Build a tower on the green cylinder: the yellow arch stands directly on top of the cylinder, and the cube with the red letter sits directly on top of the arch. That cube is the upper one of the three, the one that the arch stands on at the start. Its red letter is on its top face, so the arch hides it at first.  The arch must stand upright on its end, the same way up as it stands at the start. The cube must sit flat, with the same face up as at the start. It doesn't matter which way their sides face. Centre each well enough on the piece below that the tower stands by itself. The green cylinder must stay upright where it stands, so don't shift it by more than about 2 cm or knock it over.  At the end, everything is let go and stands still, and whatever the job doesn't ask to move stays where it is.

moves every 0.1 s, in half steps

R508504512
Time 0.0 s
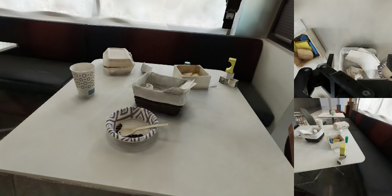C532 R556521375504600508465508407087e634421288

R518508524
R540516555498502501500
R559524585
R578532619499504502500
R590536640499506502500
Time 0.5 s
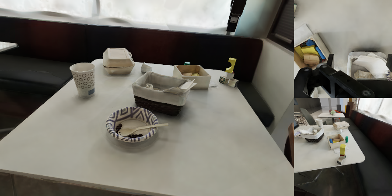C532 R564525385502600505462506408087e632421291

R594542653498506501500
R593546656496506501500
R588552655496506501500
R584556652494508502500
R581564651494508502500
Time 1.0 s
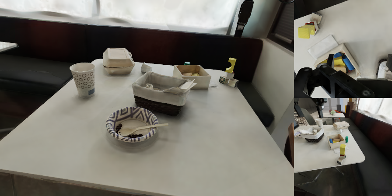C532 R583534409501600503456503410087e622421305

R579570652494506502500
R572576641
R565580631498502499500
R552576610
R541568594
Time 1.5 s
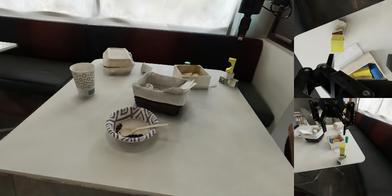C532 R596547429500600499453500412087e608426323

R529552575
R518536559
R508518541
R500504529
R496496522
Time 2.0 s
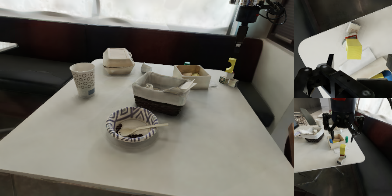C532 R600553436502600499453500412087e603431331

R495494518
R494496516
R496496514
R497498511
R498500509
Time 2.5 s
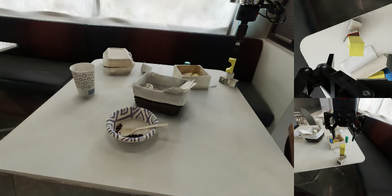C532 R600553437501600500454500411087e603431332

R497502505
R499502502
hold
hold
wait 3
R501516496500502500493
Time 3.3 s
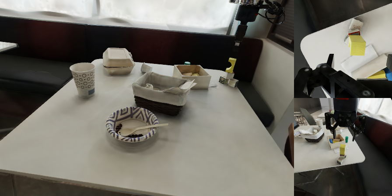C532 R599553438500600500454500411087e602432332

R500532494500502500493
R500556492500504500488
R501574489500504500493
R501576489500502500487
R502568491500500500493
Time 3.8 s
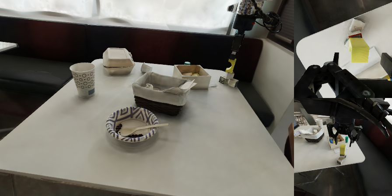C532 R599562437500600500452500412069e600434336

R502550493500500500488
R502536493500500500493
R500520494500500500494
R500508494
R498502494
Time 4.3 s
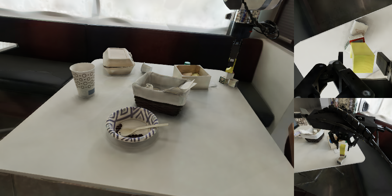C532 R600568437501600500452500412059e599437339

R498498494
R498498494
R498498494
R498498494
R498498494
R500498494
R500498494
R501498496
R499496496
R499496496
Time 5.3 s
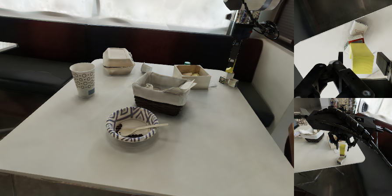C532 R600569437501600500452500412059e599437339

R499496498
hold
hold
hold
hold
hold
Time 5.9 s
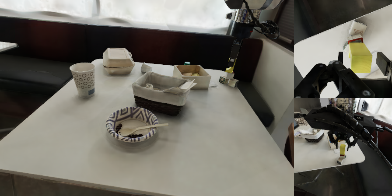C532 R599568437500600500452500412059e599436338

R500502500500500500460
R500500500500500500460
R501500502500500500460
R501500502500500500460
R501500502500500500462
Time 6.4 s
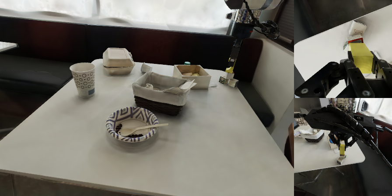C532 R599568436500600500452500412030e599436338

R501500502500500500469
R500500500500500500470
R500500500500500500470
R500482500
R500464500
R497434503
R496408501
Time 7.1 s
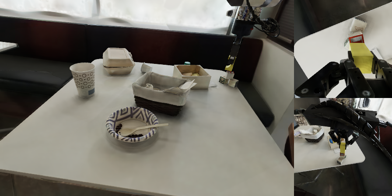C532 R598564438499600502452501412030e600435337

R487398504
R478398509496502495490
R460414518496504493490
R445434527496504493490
R426458539495504491490
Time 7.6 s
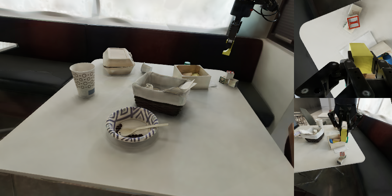C532 R591548441495600503454500411030e602432332

R415476551495504489490
R391494568495504489490
R371508585495506489490
R364526591495506489490
R365538593493506490490
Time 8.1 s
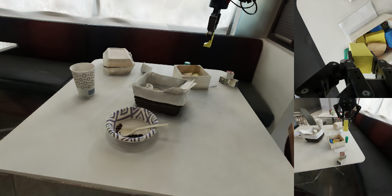C532 R570544451496600502454500411030e595438338

R387554582495506491490
R407564572495506491490
R437560554495506491490
R458552540496508493490
R477534528496508495490
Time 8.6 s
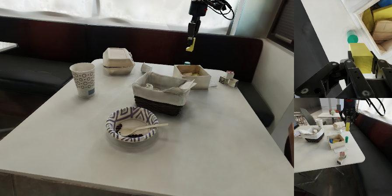C532 R555553460498600502455501411030e586451348

R488518516494508495490
R495508510494506495490
R495502506494506495490
R494504502496506495490
R494506500496506495490
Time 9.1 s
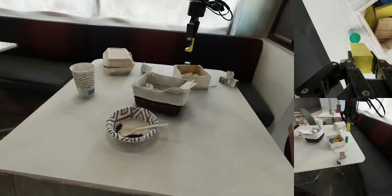C532 R554554462498600501453500412030e585453350

R494508502497504497490
R497508503
R499506502
hold
R504498501
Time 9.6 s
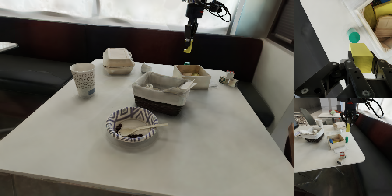C532 R553555462499600500452499412030e584455351

R504496499
R506496498
R506496498
R506496498
R506496498
R503496497
R503496497
R501498496
R501498496
R501498496
R501498496
R501498496
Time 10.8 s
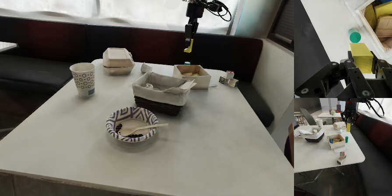C532 R554555463499600500452500412030e585455351

R501500496
R501500496
R501502496
R501502498
hold
hold
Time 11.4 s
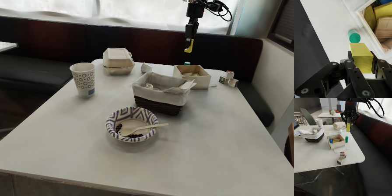C532 R554555462500600500452499412030e585455351

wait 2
R503516497
R507534494
R508550491
R508562493
R504558499
R499552504
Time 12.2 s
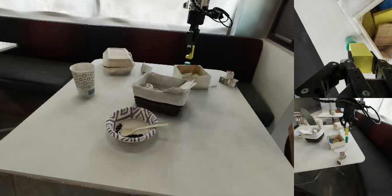C532 R556562459501600498452499412030e584455351

R497542509
R494536514
R493528517
R493522517
R493516517
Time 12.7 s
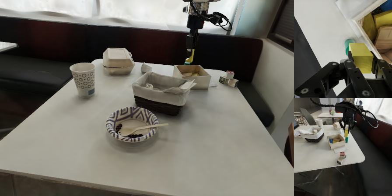C532 R556566458501600498452499412030e584456351

R493514517
R493514519
R493514517
R494514514
R495510512
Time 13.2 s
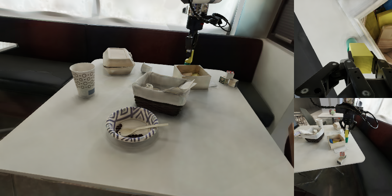C532 R556567459501600500452500412030e584456351

R495506510
R496500507
R496496507
R497496505
hold
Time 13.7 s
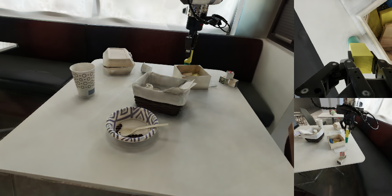C532 R556568460499600500452500412030e584457352

hold
hold
R501502496
hold
hold
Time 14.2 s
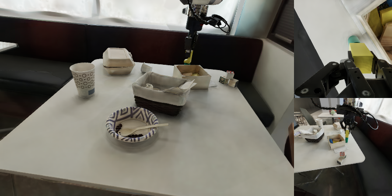C532 R555568460499600500452500412030e584457352

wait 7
R500500500
R499502502
R499504502
R499506502
R501510502
R501512502
R499510502
R499508502
R499506502500500500530
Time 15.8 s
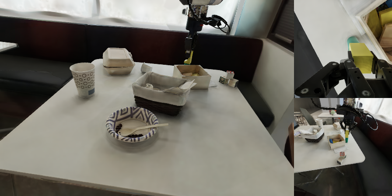C532 R555568460500600500452500412030e584458352

R499506502500500500530
R499506502500500500530
R499506502500500500523
R499504502500500500515
R499502502500502500506
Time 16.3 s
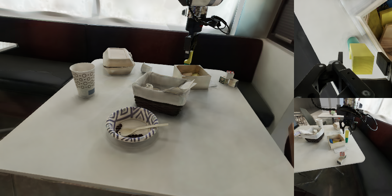C532 R555569460500600499452499412060e583458353

hold
hold
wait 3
R499482498
R499464498
R505438496
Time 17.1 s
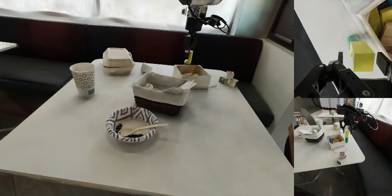C532 R555568461499600499452499412060e584458353

R514418492
R535412479499498498500
R555416469499494498500
R586436451501488496500
R608456434501482496500
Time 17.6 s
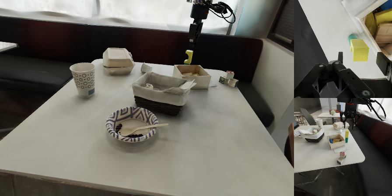C532 R560555460498600499454498411060e588451349

R635476413500474494500
R650488403503468495500
R659502396503466497500
R658510392504466499500
R638522398504470499500
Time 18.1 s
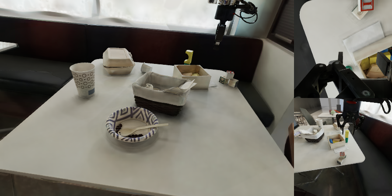C532 R585555448499600498468498405060e597440342

R620532405506476498500
R589544421506482498500
R566554436506486498500
R544550453505490496500
R529542466503492497500
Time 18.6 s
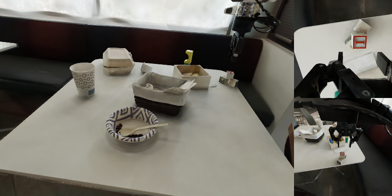C532 R600564438500600498474498404060e602435338

R516526476504492499500
R511514486504494499500
R506506492506494500500
R506504492506494500500
R504504493504494501500
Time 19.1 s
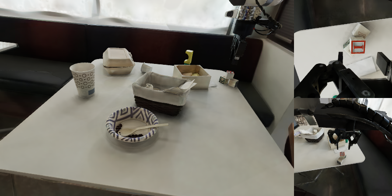C532 R601566437500600498475498403060e602435338

R505504490504496501500
R503502491
R502498491
R500494492
R496492495
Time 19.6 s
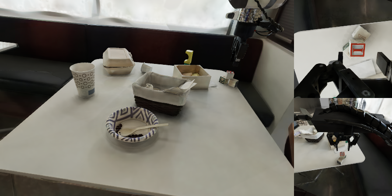C532 R602567436500600500476500403060e603435338

R497492497
R498496499
R500500500
hold
R502504501
R501504502
R501502504
R501502504
R501502504
R501502504
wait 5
R499518502
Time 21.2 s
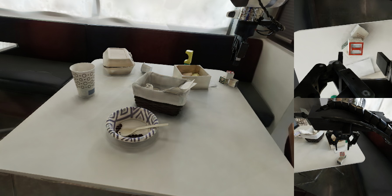C532 R602566436500600500476500403060e603435337

R498534501
R498556501
R497572503
R499572502
R499566504
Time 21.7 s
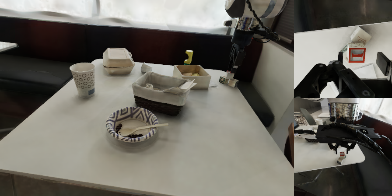C532 R601576435500600499476499403060e601438342

R499548504
R498534507
R497518509
R497506509
R496500507
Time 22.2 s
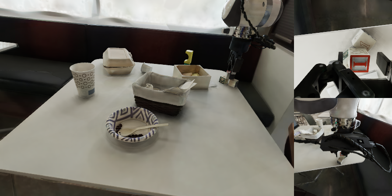C532 R602582435501600499476499403060e600441345

R498498507
R497498505
R497498505
R497498503
hold
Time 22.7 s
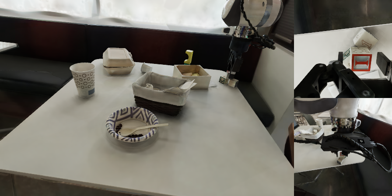C532 R601582436500600500476500403060e600441345

hold
hold
hold
hold
R501500498500500500460
R501500498500500500460
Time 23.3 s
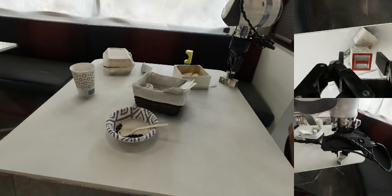C532 R601582436500600500476500403053e600441345

R501500498500500500460
R501500498500500500460
R499500498500500500461
R499500498500500500469
R499500498500500500470
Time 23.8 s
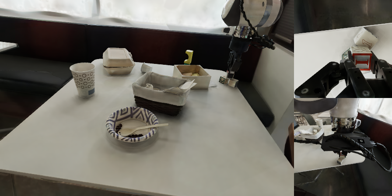C532 R601582436500600500476500403030e600441345

R499500498500500500470
R499482498
R499466498
R499424498
R501386496499502498490
R498360494498506499490
R495350491495510497490
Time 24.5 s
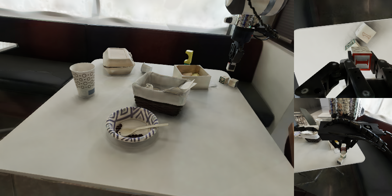C532 R600569438498600502476502403030e602437340

R484362494495514497490
R475378501494516495490
R462404512496518493490
R449422519495518491490
R435444532495520491490
